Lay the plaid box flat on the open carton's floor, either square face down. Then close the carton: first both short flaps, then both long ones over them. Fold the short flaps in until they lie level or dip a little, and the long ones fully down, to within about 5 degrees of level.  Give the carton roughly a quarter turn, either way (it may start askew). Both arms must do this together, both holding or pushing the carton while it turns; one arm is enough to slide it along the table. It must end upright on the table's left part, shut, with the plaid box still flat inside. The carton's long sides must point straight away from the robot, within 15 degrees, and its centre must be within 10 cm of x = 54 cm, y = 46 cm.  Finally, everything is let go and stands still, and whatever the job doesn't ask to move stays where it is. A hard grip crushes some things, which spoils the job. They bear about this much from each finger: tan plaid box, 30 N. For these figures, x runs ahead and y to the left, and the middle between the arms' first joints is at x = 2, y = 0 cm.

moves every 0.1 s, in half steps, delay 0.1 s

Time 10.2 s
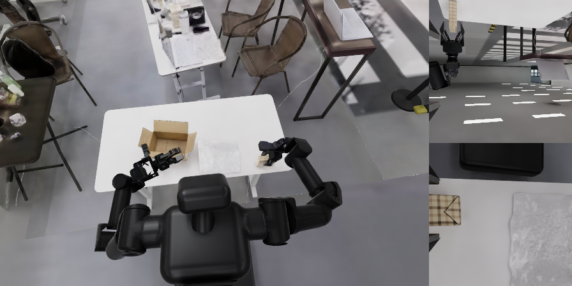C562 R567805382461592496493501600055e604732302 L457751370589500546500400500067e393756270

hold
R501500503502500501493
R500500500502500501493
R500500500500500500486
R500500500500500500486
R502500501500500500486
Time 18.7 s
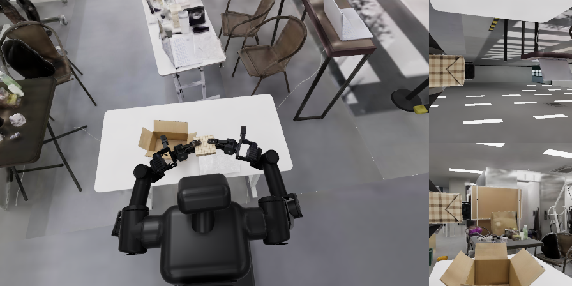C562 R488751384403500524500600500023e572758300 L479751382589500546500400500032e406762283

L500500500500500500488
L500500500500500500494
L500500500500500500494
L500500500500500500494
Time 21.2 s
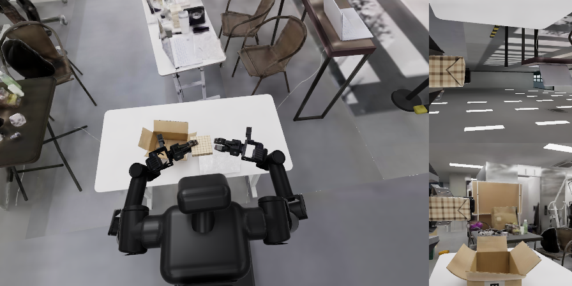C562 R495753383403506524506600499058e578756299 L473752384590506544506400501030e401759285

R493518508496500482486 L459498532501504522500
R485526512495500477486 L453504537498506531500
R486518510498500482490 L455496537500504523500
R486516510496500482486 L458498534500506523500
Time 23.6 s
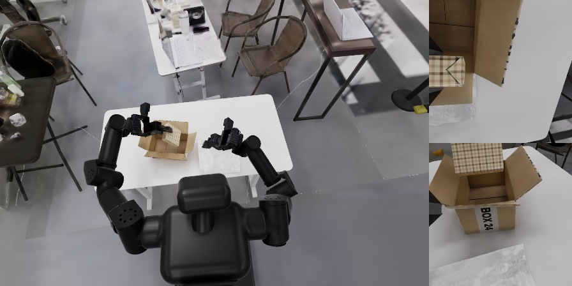C562 R480774391430570517568572483000e568751319 L433770412557577528581441495030e388719326

R496506501500500494500 L494508506500502506500
L499504504e497486503
Le494488500
L496502499
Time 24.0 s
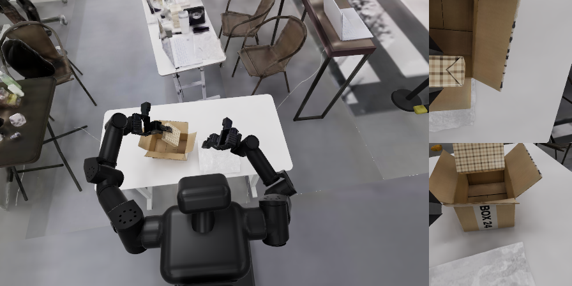C562 R480775391432572517570570483000e567751320 L432772413555579527583444495030e389718327

hold
hold
hold
L504528499
L511558498500504500500
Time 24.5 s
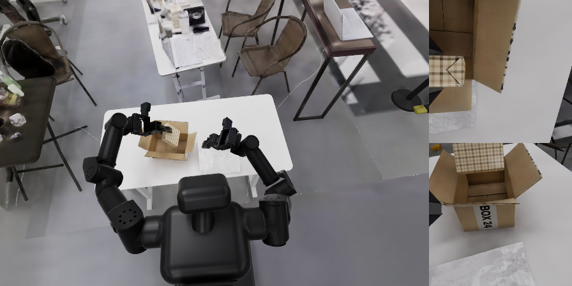C562 R480775391433572517570570483000e567751320 L432772413555579528583444494030e389717327

L513568492497506501500
L515566493
L514570496
L515568493
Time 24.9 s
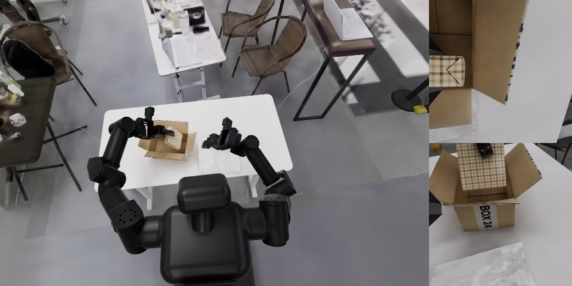C562 R480775391433572517570570483000e567751320 L434782413556579527583444492030e390720327

L515568493
L515572494
L511556491
L507546492
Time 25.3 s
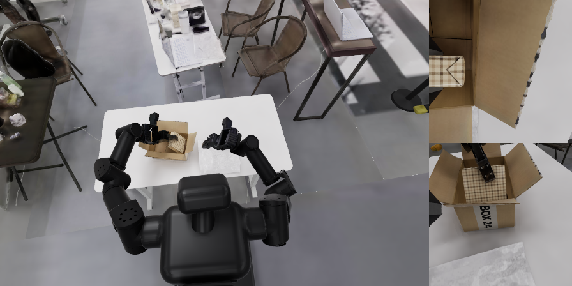C562 R480775391433572517570570483000e567751320 L437795413556579527583444492030e394724328

L503546497
L505540493
L502524494
L498518499500500506514
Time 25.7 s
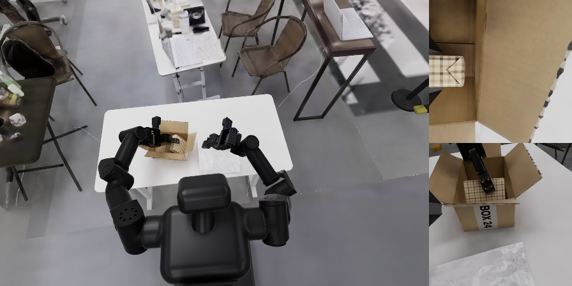C562 R480775391433572517570570483000e567751320 L438803412556579526583444492030e397726328

L496520499501500511510
L498524499500500513528
L496528499501500515522
L494530500500500517527
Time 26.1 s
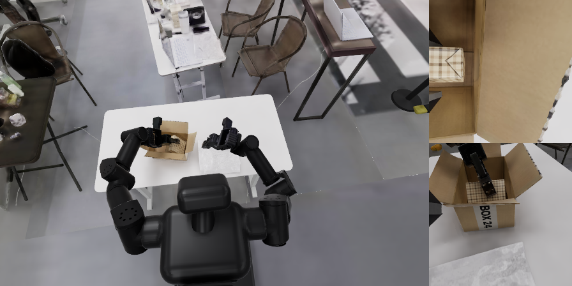C562 R480775391433572517570570483000e567751320 L436807413549583527587451492051e398727329

L490534499500500517516
L485534499500500517518
L482534498499500515512
L488522498499500510507
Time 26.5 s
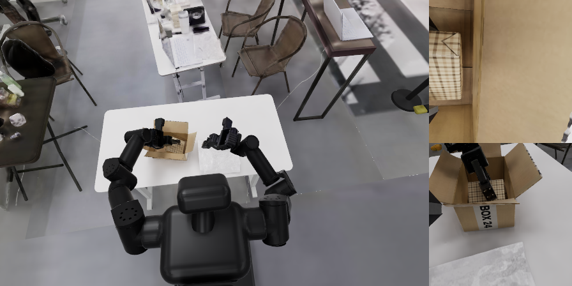C562 R480775391433572517570570483000e567751320 L434812414539588528592462492077e400728329

L490514499500502506505
L487510502500502506500
L485510501500500506500
L493504502
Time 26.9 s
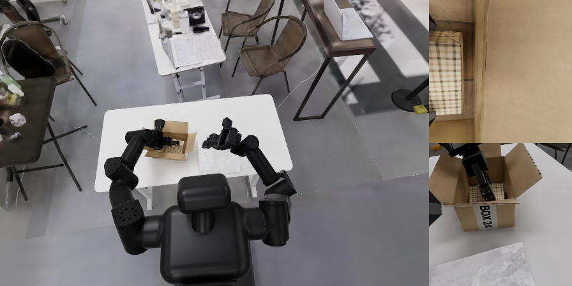C562 R480775391433572517570570483000e567751320 L431815414535590528594466492084e401728330

L489504501501500504500
L485506501
L483506500501500504500
L483506500
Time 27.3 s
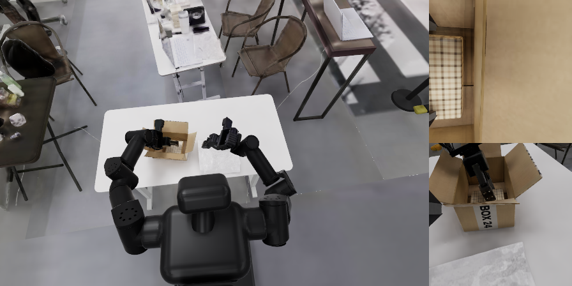C562 R480775391433572517570570483000e567751320 L429816414533590528594468491085e401728330

L489504501
L496502501
hold
hold
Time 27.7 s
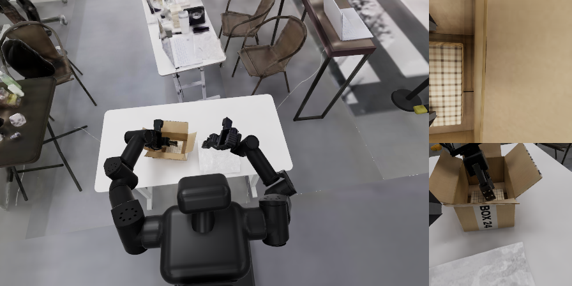C562 R480775391433572517570570483000e567751320 L427816414532591528595469491085e401728330

L507484473487504506494
L514468448474508508494
L522466442473510505488
L521480440470510507488
L518492455477508505488
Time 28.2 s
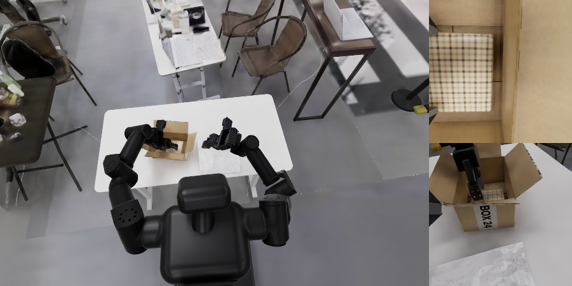C562 R480775391433572517570570483000e567751320 L430812403528596510596473492075e401725332

L507494467490504503488
L498498457495500502492
L499504442
L504502446
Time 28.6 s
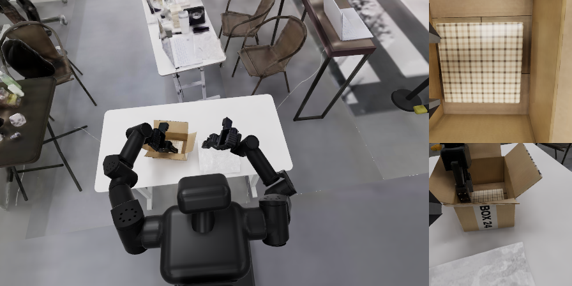C562 R480775391433572517570570483000e567751320 L431810395525597502596475491061e400726330

L504502453
L504502472e473500480
L502504477e476494485
L496502475
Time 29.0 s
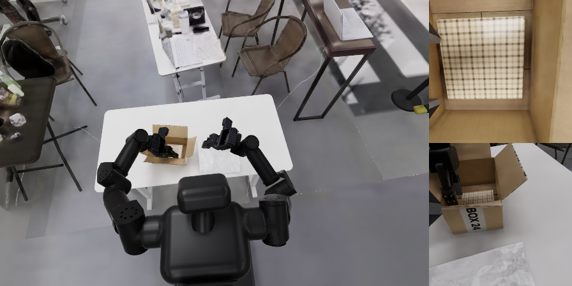C562 R480775391433572517570570483000e567751320 L433810387527596501596473492061e393730324

L500502477
L502504477
L500502481
L500502481
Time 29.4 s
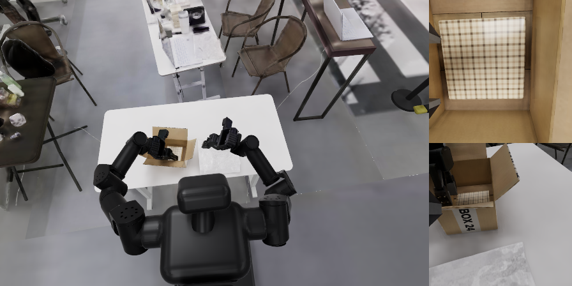C562 R480775391433572517570570483000e567751320 L433810384526597501596474491061e390730321

L502502482
L501502484e484492490
L499502489e487490495
L496502494
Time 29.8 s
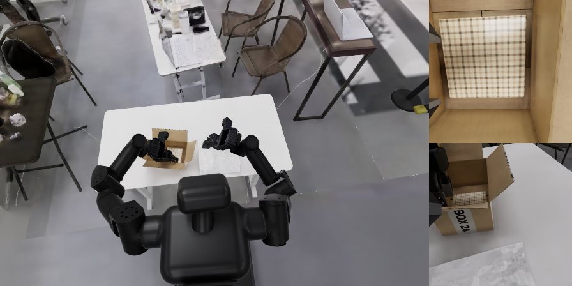C562 R480775391433572517570570483000e567751320 L433810381527596501596474492061e388730319

hold
hold
hold
L495470502500502500495
L490442505500502500495
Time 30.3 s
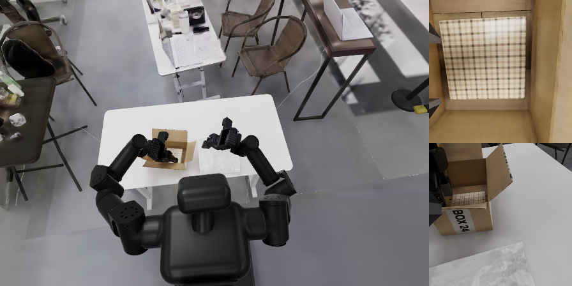C562 R480775391433572517570570483000e567751320 L433809380526597501596474491060e387729319

L485426514
L490450511
L487452512503500499495
L484440509503500499495
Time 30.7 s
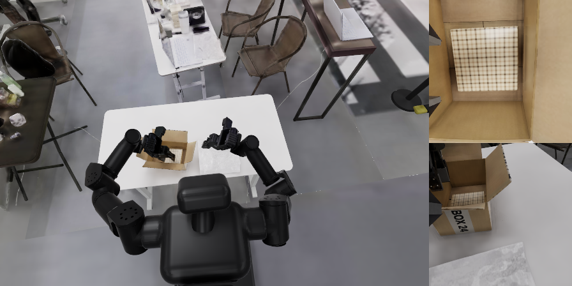C562 R480775391433572517570570483000e567751320 L431799382526597501596474491057e384725319

L478428514
L486452510
L470464513508500496494e480468495
L454460516511502493494e471466486
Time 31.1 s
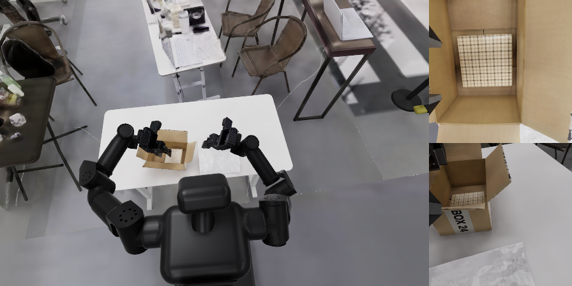C562 R480775391433572517570570483000e567751320 L428787383528596502596472490051e381719319

L439450523515500494489
L466466518510500495492
L458482517511500493488
L444486521516502491488
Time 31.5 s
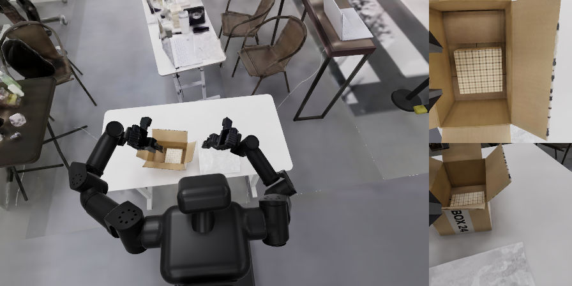C562 R480775391433572517570570483000e567751320 L419780386532594509594470488041e377715316

L429484522519500488488e466476465
L457488513513502492490e475474474
L451490513512502496488
L446488521517502489488
